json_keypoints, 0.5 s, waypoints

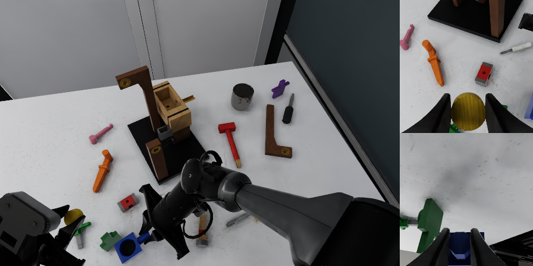R 227 38 77, -18 59 -79, -90 -42 -11, 16. L 255 163 182, 67 -34 -66, -60 -78 -20, 30. Camera 81 -54 646, 57 -9 -81, -16 -99 0
{"right": {"points": [247.8, -32.9, 171.1, 242.7, 45.8, 78.9, 210.3, 30.8, 74.9]}, "left": {"points": [174.7, 204.2, 261.5, 239.7, 143.6, 177.0, 269.7, 182.6, 187.1]}}

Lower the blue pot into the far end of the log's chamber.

{"right": {"points": [248.0, -32.8, 171.3, 235.7, 42.5, 78.2, 217.6, 34.1, 76.0]}, "left": {"points": [166.1, 142.9, 247.8, 201.2, 85.6, 147.9, 218.6, 95.1, 150.6]}}
